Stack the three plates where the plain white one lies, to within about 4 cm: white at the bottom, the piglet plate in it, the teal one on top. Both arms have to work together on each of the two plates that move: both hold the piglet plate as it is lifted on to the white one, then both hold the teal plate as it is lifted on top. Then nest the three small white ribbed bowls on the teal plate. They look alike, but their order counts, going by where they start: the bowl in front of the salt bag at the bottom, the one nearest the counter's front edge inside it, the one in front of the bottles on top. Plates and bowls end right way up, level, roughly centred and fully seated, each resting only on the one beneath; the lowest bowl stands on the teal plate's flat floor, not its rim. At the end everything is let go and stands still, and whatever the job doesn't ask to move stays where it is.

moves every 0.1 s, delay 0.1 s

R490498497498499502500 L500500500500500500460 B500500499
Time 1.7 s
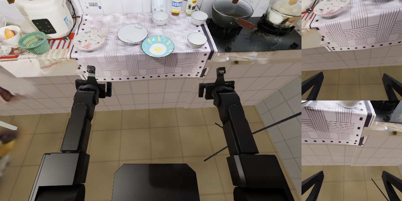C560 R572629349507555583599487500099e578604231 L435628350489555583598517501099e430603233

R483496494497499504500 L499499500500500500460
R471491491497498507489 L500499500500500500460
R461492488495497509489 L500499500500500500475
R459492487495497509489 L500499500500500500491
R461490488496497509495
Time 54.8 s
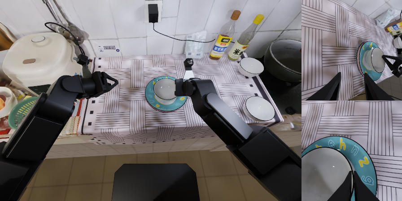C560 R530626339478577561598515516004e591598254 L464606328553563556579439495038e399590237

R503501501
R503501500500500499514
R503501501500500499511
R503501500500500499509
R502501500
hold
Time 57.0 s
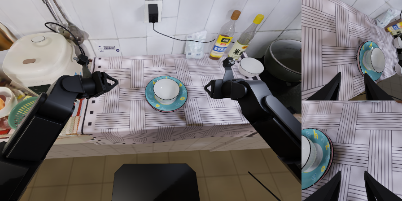C560 R562618331476577559597516518039e616587238 L464606328553563556579439495038e399590237

R541494491
R541495490
R542496490
R542497491
R545499491500503498500
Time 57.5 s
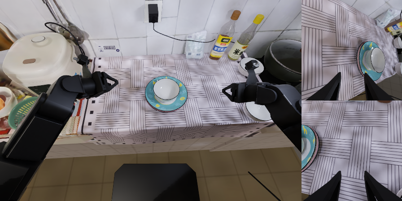C560 R579616327475576560597516519039e626578229 L464606328553563556579439495038e399590237

R544500491
R544500491
R544501492
R545502491e510482483
R545503491e509483484
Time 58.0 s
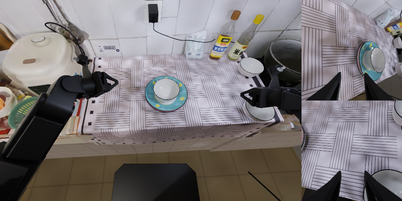C560 R596617322476576560597516519039e634568221 L464606328553563556579439495038e399590237

R544503491
R545504491
R545504491500502499500
R531503494
R529504495499503498500
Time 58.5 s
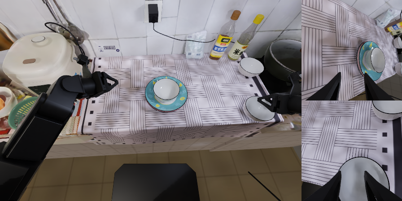C560 R613620318475576560597517518039e637560215 L464606328553563556579439495038e399590237

R525501496
R529502494
R522500497
R517500498
R515499498
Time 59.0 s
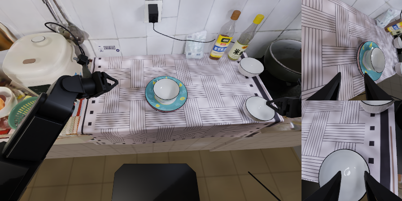C560 R622622316477576560597516517039e639557214 L464606328553563556579439495038e399590237

R518500498
R516499498
R514498499
R513497499
R514498499
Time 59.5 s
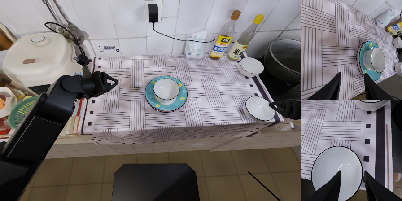C560 R626624315476576560597516518039e639557214 L464606328553563556579439495038e399590237

R514498498
R511497499
R508496500
R505495501
R505495501
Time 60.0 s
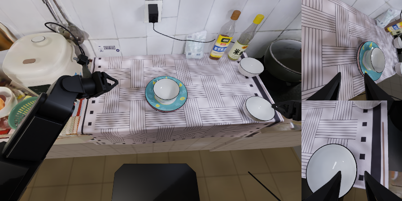C560 R628625314477576560597516517039e639556214 L464606328553563556579439495038e399590237

R505495501
R504496500
R502498500
hold
hold
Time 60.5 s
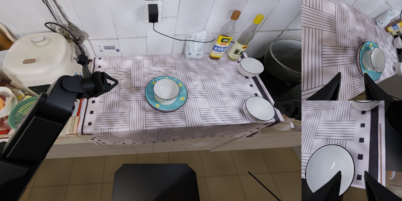C560 R630624314478576561597515517039e640555214 L464606328553563556579439495038e399590237

hold
R500505500
R501512500
R499515503
R496514507
R490512509
R491512506
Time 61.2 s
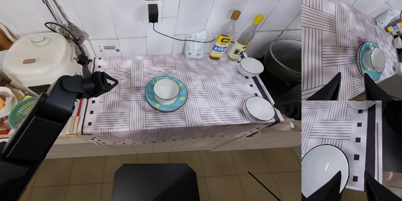C560 R632626315479576561598514516039e639557216 L464606328553563556579439495038e399590237

R492512505
R492511506
R490511507
R491509506
R491507504
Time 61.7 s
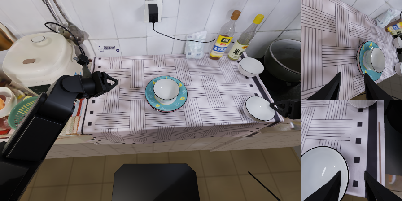C560 R631629317479576561598514516039e638560218 L464606328553563556579439495038e399590237

R493505502
R492505502
R492505502
R492505502
R494503502
R498501501
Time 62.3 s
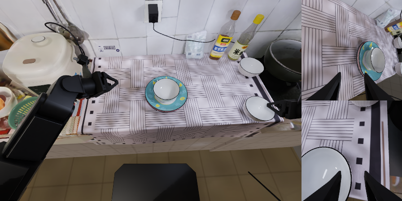C560 R629631318478576561598515516039e637561219 L464606328553563556579439495038e399590237

hold
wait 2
R498502500500500501488
R497503500500500501488
R498503500500500500467
R499501500500499500475
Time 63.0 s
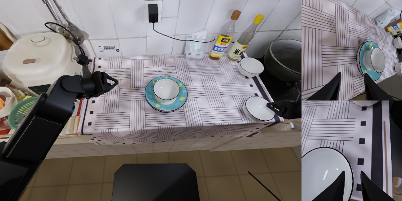C560 R629632318478576561597515517019e637562219 L464606328553563556579439495038e399590237

R500499500500500500489
hold
hold
hold
R498493500
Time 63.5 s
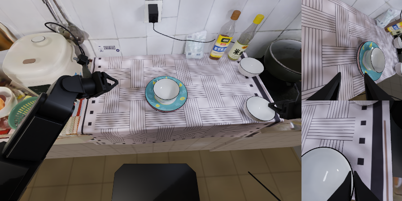C560 R629632318478576561597515517004e637562219 L464606328553563556579439495038e399590237

R497486500
R488477503
R483470504
R478465508503498499497
R473465510503497499497
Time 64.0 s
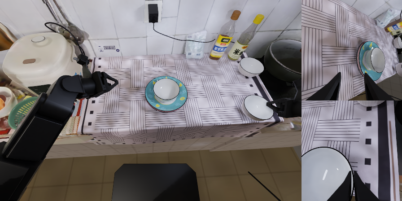C560 R623628318478578559598516514004e637562218 L464606328553563556579439495038e399590237

R467469510503497500497
R465471510503498500497
R462474511503498501497
R458475513504497501497
R457478512504497501497
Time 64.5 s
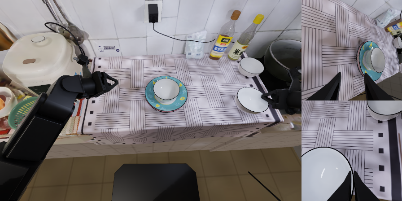C560 R611617321480578559598515514004e636563219 L464606328553563556579439495038e399590237

R456481510503497501497
R456482511503497501497
R456482511503497502497
R457483511503498501497e484523516
R457484510503498501497e482523517
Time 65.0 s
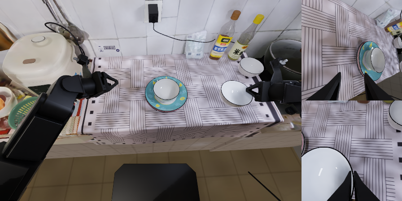C560 R594612326480578560598514514004e631571224 L464606328553563556579439495038e399590237

R454485510503497503497
R457485510503497501497
R459486511503498501497
R456487510502498502497
R456489509502498501497
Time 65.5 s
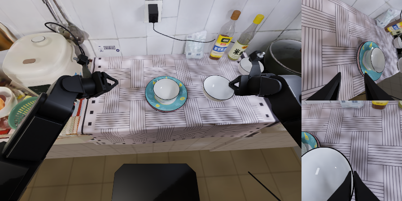C560 R575609330479577560598515515004e623581234 L464606328553563556579439495038e399590237

R457488510503498501497
R458489509502498502497
R458489509502498502497
R459489509503498501497
R458490509502498501497
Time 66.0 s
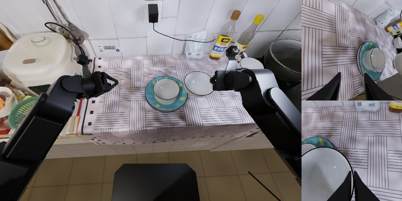C560 R557607334479577560598515515004e612589245 L464606328553563556579439495038e399590237

R458492509
R459492510
R462498510
R463502510
R478502506
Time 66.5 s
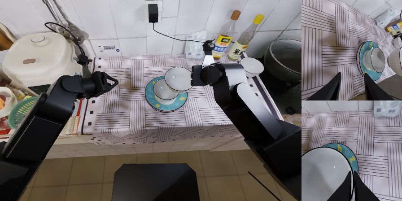C560 R538606337478576561597515516004e599594255 L464606328553563556579439495038e399590237

R485509504
R491515505
R489520503
R490514499
R496513498
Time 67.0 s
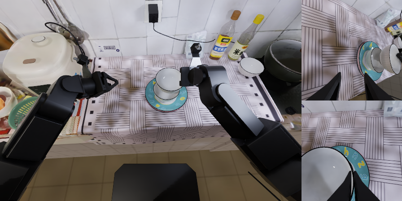C560 R531610340477576561597516517004e592596258 L464606328553563556579439495038e399590237

R499514498
R498516497
R497514497
R497512497
R497511496
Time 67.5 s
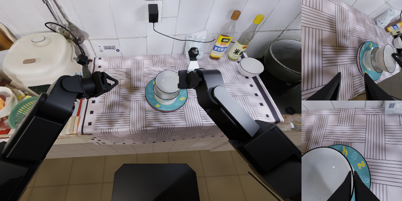C560 R531615341478575562598515516004e591597257 L464606328553563556579439495038e399590237

R497512496
R496512496
R496509496
R497506496
R497503497
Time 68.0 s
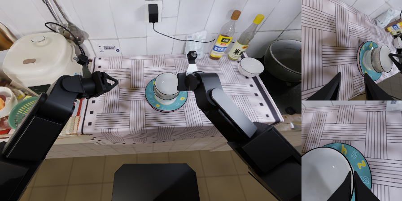C560 R531618341478576562598515516004e591598256 L464606328553563556579439495039e399590237

R497503497
R497503497
R497503497
R498503497
R499502498
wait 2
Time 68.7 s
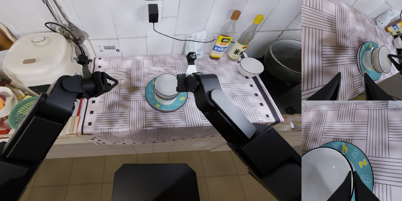C560 R530619340478576561597515516004e590598255 L464606328553563556579439495039e399590237

hold
R498504499
R496508498500500498497
R497510497
R499508498
R502505500
R502505500
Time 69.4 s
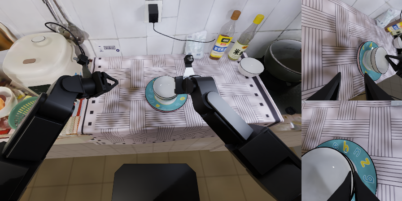C560 R529621339478576561598514517004e589599255 L464606328553563556579439495039e399590237

R502503500
R501501499
R501500499500500500514
R501500500500500500511
R501501499500500500509
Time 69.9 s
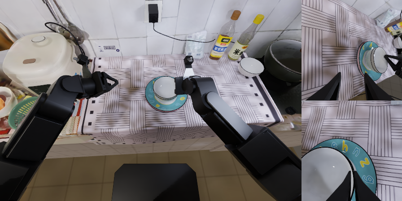C560 R529622339479576561598514517010e589599254 L464606328553563556579439495039e399590237

hold
hold
hold
R502494501500500500512
R503490501500500500512
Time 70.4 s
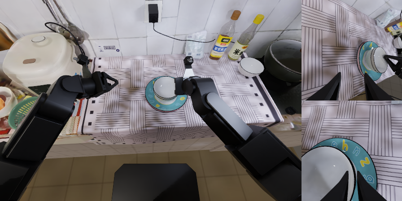C560 R529623339479576561598514517017e590599254 L464606328553563556579439495039e399590237

R507478504501500500516
R512470506502500499511
R524468514504499498511
R536471519505500497506
R545482520504501496500
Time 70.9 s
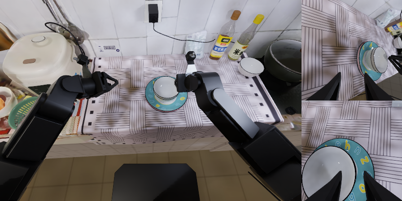C560 R531616339477578558597514519038e593597256 L464606328553563556579439495039e399590237

R541488518504500496500
R543492518504500495500
R544496518502500495500
R548498519502501494500
R547498520503501495500
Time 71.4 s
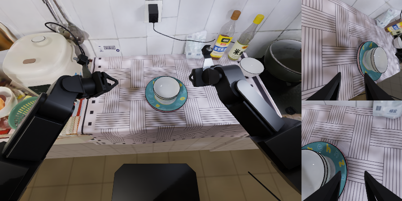C560 R547615344478577560597509524039e604591255 L464606328553563556579439495039e399590237

R546499519502501495500e519486498
R547500519502502495500e517486499
R546499519502502495500
R548500518502501494500
R548498519502501495500
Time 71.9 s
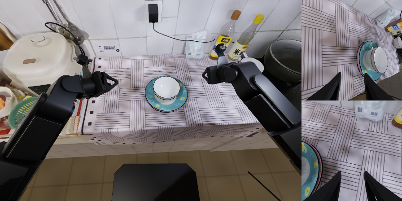C560 R563617349480577561596503528039e613585254 L464606328553563556579439495039e399590237

R548499518501502495500
R547499518502502495500
R547499518502501495500
R548500517502501495500
R550499517502502495500
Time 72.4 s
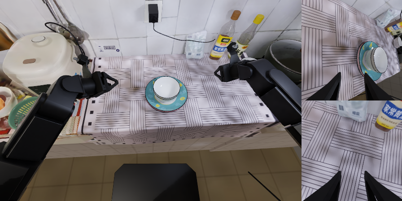C560 R579620355482577562595496532039e619578254 L464606328553563556579439495039e399590237

R549499516501502495500
R548499516501502495500
R547498517502501496500
R547499516501501496500
R546500513500502495500
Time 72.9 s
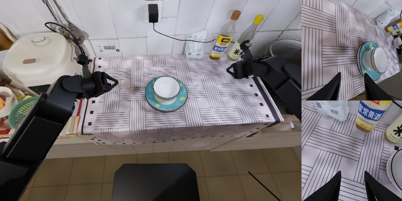C560 R596622362484576563594491534039e623572257 L464606328553563556579439495039e399590237

R540500511500502495500
R534500508500501496500
R525498506500501497500
R524496506500502496500e502495503
R521496506501501497500e501496503
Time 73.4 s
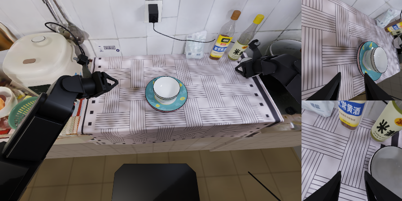C560 R607624365486577563593488535039e624568260 L464606328553563556579439495039e399590237

R520494508
R519491508502502498500
R517491508502502498500
R515492508
R516493508
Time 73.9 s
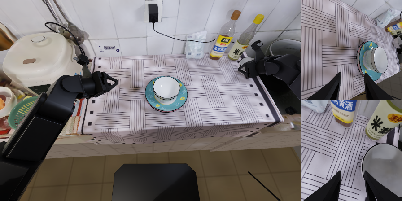C560 R612625366487577563593487535039e624568261 L464606328553563556579439495039e399590237

R515493507501501498500
R512494505
R509494504
R508494504
R507493504
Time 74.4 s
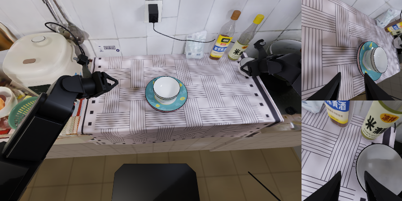C560 R614625367488576563593486534039e624567262 L464606328553563556579439495039e399590237

R507493504
R506493504
R505495503
R505498500
R504499499
R504499499
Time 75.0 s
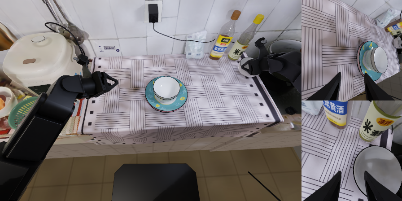C560 R615623368489576564593485534039e624566263 L464606328553563556579439495039e399590237

R502499500
hold
hold
R501506500
R502513500
R501513499
